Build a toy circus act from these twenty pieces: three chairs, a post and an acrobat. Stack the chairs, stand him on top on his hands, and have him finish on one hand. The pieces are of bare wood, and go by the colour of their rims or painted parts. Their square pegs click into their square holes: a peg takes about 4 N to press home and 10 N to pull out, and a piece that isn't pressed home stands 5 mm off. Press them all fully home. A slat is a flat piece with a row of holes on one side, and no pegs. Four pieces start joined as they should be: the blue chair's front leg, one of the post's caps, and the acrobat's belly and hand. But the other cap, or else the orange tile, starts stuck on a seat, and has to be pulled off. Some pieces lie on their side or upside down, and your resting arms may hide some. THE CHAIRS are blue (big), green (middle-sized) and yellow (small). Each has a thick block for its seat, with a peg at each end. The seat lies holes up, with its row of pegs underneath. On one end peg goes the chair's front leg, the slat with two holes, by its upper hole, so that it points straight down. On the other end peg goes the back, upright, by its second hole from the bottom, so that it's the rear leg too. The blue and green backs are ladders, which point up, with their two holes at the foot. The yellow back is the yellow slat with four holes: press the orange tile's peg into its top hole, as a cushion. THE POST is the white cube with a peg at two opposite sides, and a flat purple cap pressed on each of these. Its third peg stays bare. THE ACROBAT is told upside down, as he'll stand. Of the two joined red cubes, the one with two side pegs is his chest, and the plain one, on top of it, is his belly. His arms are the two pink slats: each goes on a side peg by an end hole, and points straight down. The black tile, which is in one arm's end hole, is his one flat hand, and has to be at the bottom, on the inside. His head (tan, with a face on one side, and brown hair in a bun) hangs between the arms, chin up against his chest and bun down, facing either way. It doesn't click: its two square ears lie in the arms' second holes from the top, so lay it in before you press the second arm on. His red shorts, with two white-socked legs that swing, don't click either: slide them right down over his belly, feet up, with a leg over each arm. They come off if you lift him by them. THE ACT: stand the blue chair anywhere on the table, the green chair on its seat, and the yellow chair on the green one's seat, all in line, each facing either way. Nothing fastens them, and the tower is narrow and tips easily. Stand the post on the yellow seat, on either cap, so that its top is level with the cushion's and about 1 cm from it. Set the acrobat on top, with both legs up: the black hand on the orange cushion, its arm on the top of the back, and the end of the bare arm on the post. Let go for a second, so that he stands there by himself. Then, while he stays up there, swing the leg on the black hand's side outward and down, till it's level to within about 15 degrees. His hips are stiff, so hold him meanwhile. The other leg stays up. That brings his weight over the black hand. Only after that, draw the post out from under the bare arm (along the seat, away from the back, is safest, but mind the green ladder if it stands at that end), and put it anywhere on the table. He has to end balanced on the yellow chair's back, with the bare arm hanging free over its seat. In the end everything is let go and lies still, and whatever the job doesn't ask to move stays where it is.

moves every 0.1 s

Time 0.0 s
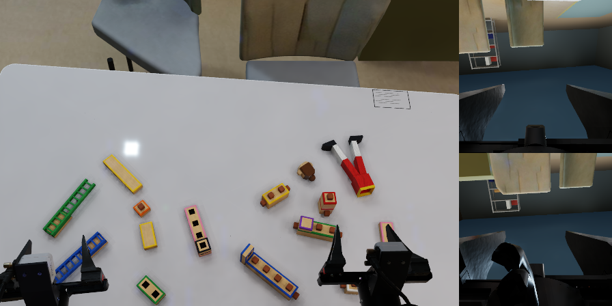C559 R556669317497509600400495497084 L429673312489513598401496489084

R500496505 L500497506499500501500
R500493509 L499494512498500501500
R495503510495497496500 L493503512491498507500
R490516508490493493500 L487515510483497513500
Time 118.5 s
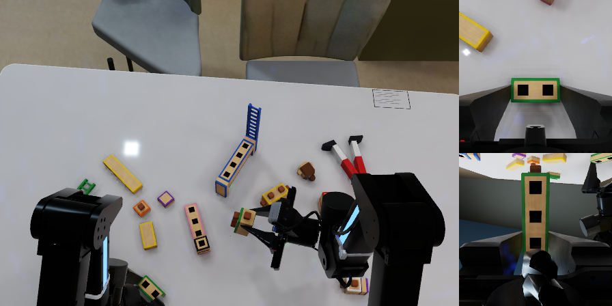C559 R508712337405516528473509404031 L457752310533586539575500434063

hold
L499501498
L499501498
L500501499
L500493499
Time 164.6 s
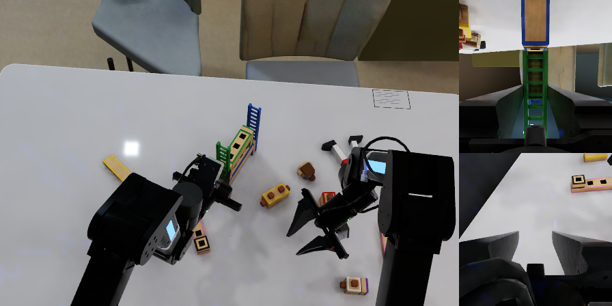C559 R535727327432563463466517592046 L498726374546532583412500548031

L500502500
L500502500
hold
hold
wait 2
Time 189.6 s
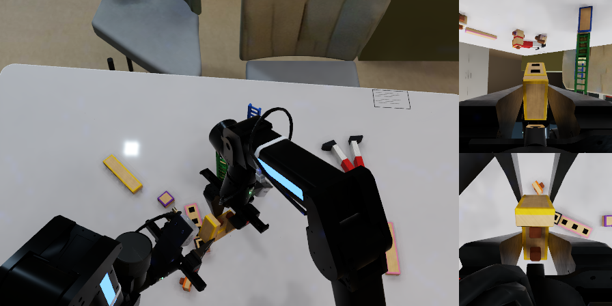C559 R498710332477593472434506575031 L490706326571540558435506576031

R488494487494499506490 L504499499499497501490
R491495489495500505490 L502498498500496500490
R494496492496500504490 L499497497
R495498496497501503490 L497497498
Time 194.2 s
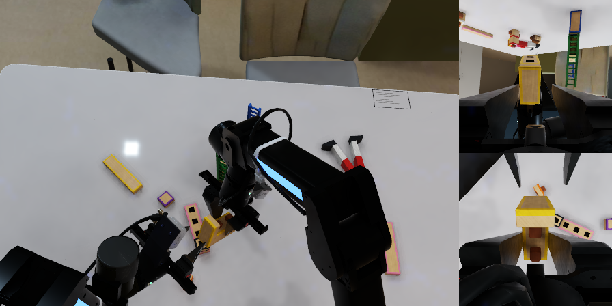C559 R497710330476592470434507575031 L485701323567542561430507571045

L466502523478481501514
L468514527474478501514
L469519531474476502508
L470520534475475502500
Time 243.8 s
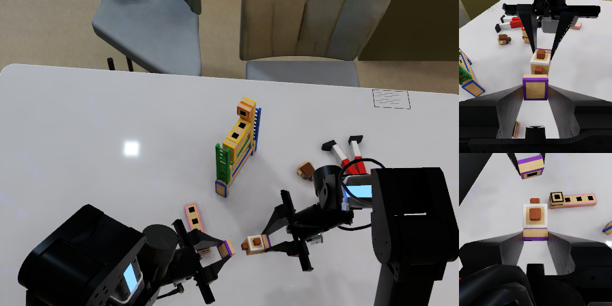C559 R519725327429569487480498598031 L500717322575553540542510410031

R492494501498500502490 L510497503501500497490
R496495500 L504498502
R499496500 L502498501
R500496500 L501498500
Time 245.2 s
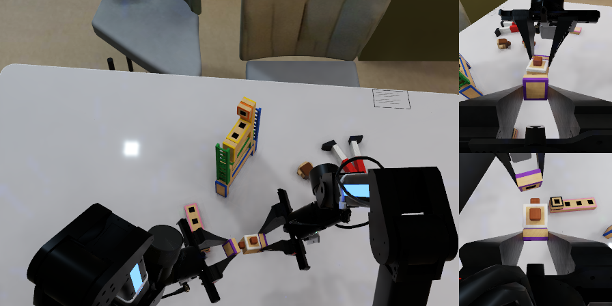C559 R517724327428568485480500598031 L503717322576550541542510410031

L505505501
L506502503
L507501503
L507502503
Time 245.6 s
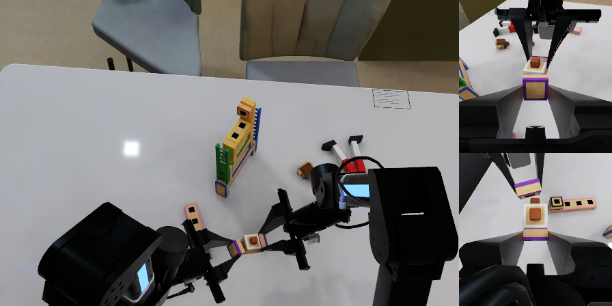C559 R517724327428568485480500598031 L505718322576550541542510410031

L504504505
L500506507
L498506508
L498506507
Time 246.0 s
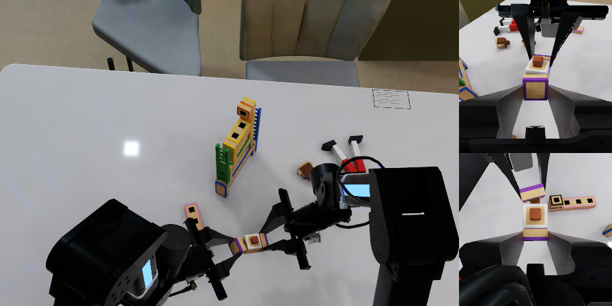C559 R518724328429569486480500598031 L506720324576550541542510410031

R498499499 L499504505501504495490
R498499499 L499504503500508491490
R497498498 L499502502500511489490
R497498499 L500502501500512489490
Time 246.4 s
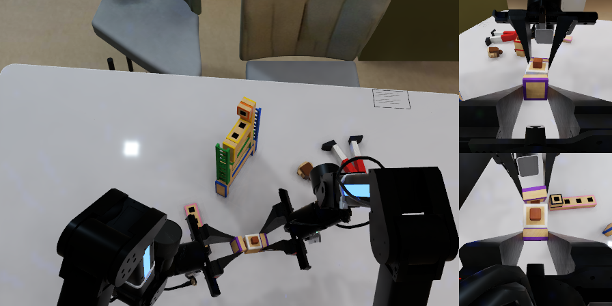C559 R518725328429569486480500598031 L506721325587539531532504405031

R497498499 L500501501500511489490
R498498499 L501500501500510490490
R498499499 L503499499499506494490
R499499500 L505499499
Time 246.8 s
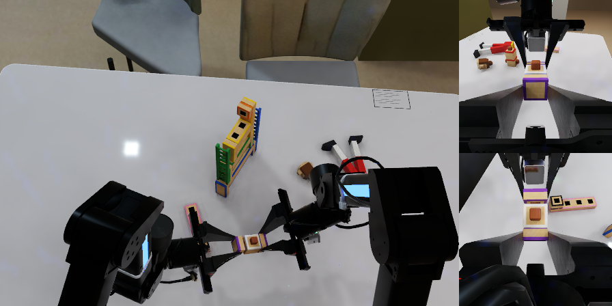C559 R518724328428568486480500598030 L506721325593529521522501402031

R495496499499499503490 L509500500
R491493497499499506490 L512500500501501499490
R490493497499499506490 L509500500
R489493497499499506490 L507500499499500503490
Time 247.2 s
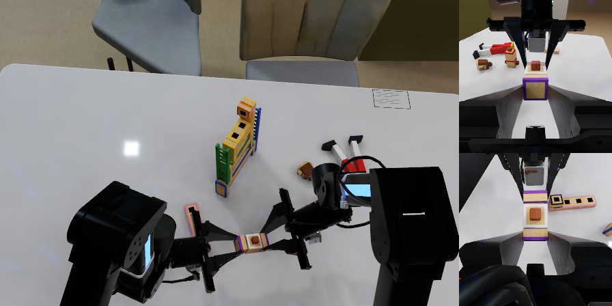C559 R518724328429569486481500598030 L508721325593529521522500402031

R489493497499499506490 L507499500497499505490
R488493497499499506490 L506501498497497502490
R488493497499499506490 L506501498499494497490
R488493497499499506490 L506500499504499494490
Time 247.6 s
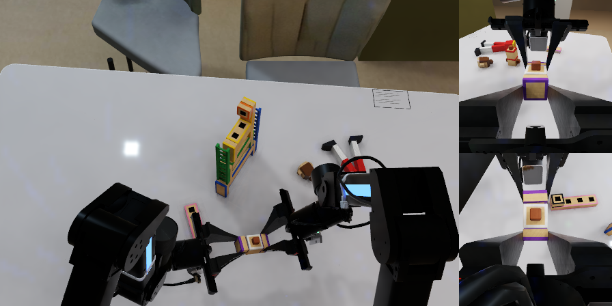C559 R519725327429569485480501598030 L508721325592529524525500403031

R488493498500499507490 L505500500507505493490
R487491499500500508490 L504498502505508499490
R487491498499500507490 L504498501503509504490
R488492498498500507490 L504499500500502504490
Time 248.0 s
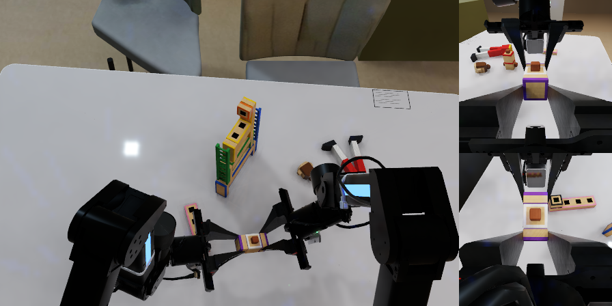C559 R518724328428568486481500598031 L508721326594528519519502402031

R490493497498499506490 L505500498499497502490
R491494497499499505490 L502500498499496501490
R494496499500500504490 L499500499
R496497501500500503490 L497499501
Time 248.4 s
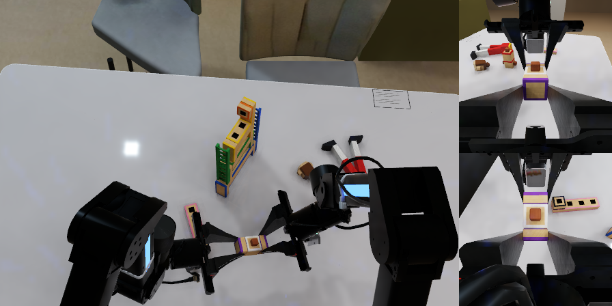C559 R518724327428568484479501598030 L508721324594528520521500402031

R498499503501501501490 L495499502
R500500504 L494499501
R502501504 L496500501
R504502504 L498500502
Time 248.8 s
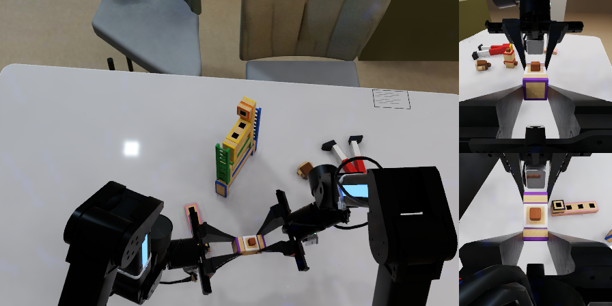C559 R516724327427566484479500598030 L506720324594528520521501402031

R504503504 L499501502
R504503504 L499501501
R504503504 L499502501
R505503503 L499502501
R505503503 L499501501
R504502503
R503502502
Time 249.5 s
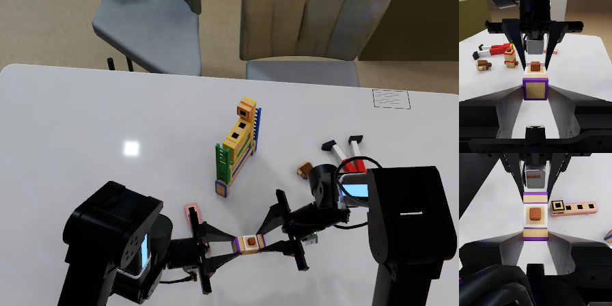C559 R516723327427566484479500598031 L506720324594528521521501402031

R503502502
R503502501
R503502501
R503502501
R503502501
R503502501
R502502501
R502502501
R502502501
R502502500
R502502500
R502502500
R502501500
R502501500
R502501500
R502502500
R502501500
R501501501
hold
L500500501500499500516
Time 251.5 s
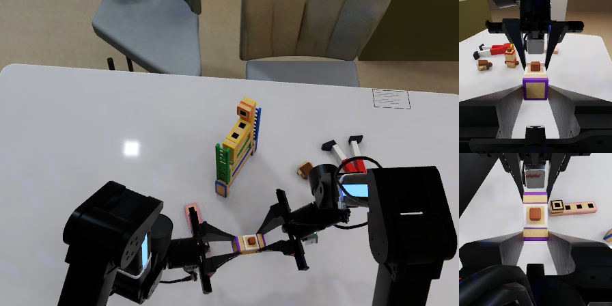C559 R516724327427566485479500598031 L506720325593529521521502402031

L500500501500499500516
L500500500500500500513
R491495496499499504490 L503496500
R490494495499499505490 L503497500
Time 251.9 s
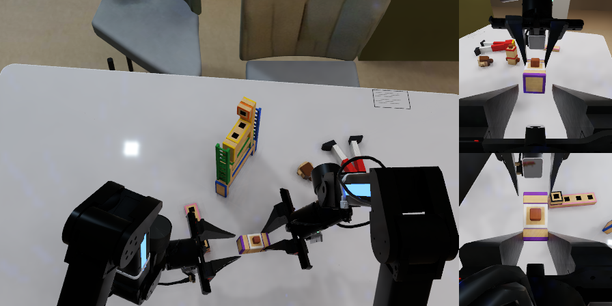C559 R519725328429569486480500598031 L505721325593530522523500403046

R493495497499499504490 L503497499
R496497499 L503498499
R498498499 L502498499
hold
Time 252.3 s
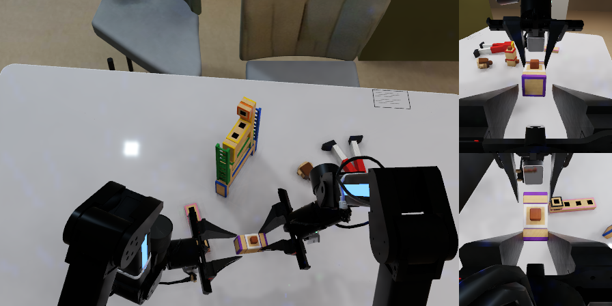C559 R517724328428568485480500598031 L506721325593529522522501403046

hold
hold
hold
R505497501 L498499500
R510494502 L497499499
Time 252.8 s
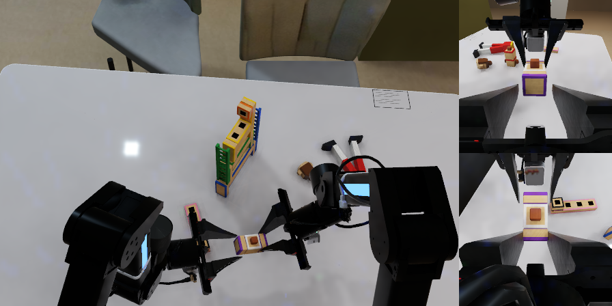C559 R518723327428567485479500598031 L506721324593529521522501402046

R510478509504496494490 L492497499
R508462516508492488490 L489496499
R503458521512488483490 L487495499
R501463520512486480490 L487495498
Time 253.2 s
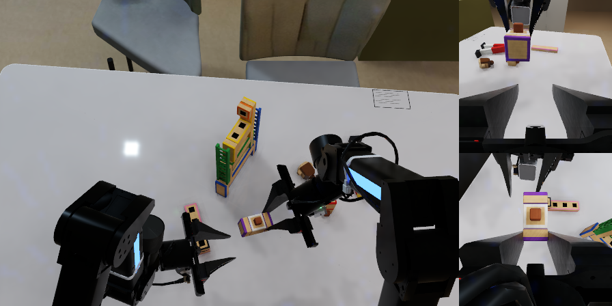C559 R519709335439578487468491594031 L502719323593529522522501402046

R501469519512486478490 L487494499
R501471521513487478490 L487494498
R501472523514487478490 L487493498
R500473525515488478490 L488493498
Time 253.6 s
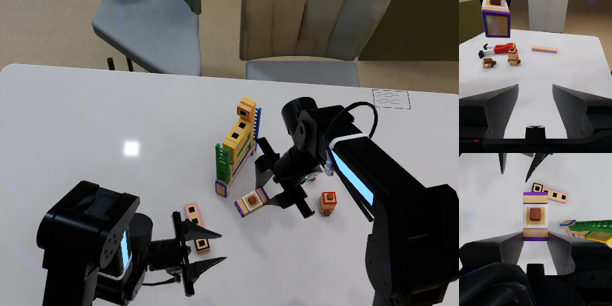C559 R517697344462592495449484585031 L498716323593529522522501403046

R500475526515488478490 L488493498
R500477526516489478490 L488493497
R501479527516490477490 L488493498
R501479529517490477490 L489492498
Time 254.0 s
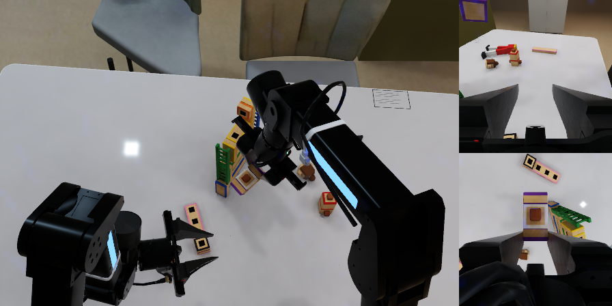C559 R514687353485598511433482572031 L493712322593529522522502403046

R500481531518491477490 L490491499
R500482532518492477490 L491491499
R500483533519493476490 L491492500
R500483534520494476490 L490494501
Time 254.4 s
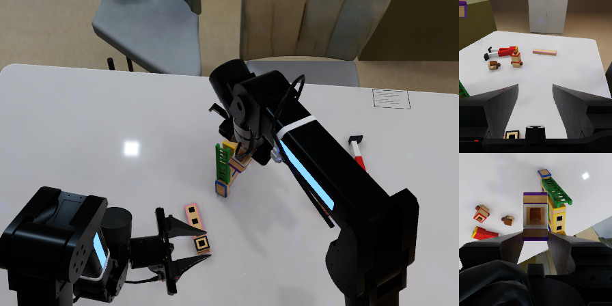C559 R511680363508594532421486559031 L490709322593528522522502402046

R499485537521495477490 L491502501
R498485538522496477490 L492509501
R498489539522498478490 L494513501
R497491540523499478490 L494514501
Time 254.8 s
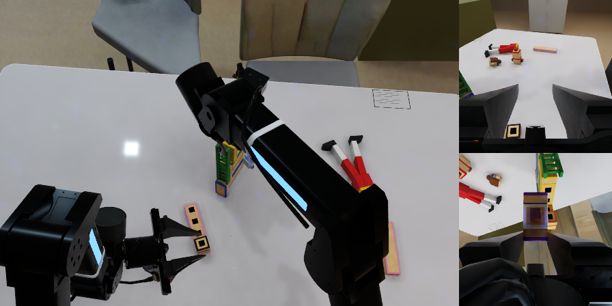C559 R508677375527579556414494551031 L487711322593529521522501402046

R496503540523501479490 L495514501
R496513539524502479490 L495514501
R498523527517502486490 L496512501
R501526515510502494490 L497510501
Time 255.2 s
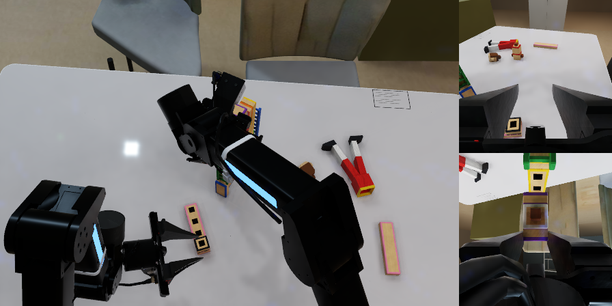C559 R505685385540559570413501549031 L486716322593529521522501402046

R502516508506503498490 L498507501
R503509507505503499490 L498505501
R504502505504503499490 L498503500
R504497505504503499490 L499502500
